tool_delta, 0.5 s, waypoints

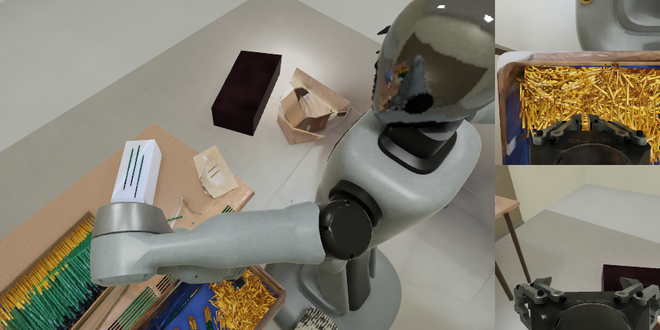R 461 751 957, -79 57 20, 24 -1 97, 101. L -47 1083 209, 0 100 0, 73 0 -68, 11. Camera 1163, 0 86 52, 100 0 0

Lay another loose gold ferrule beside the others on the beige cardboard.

L498499526500500500499
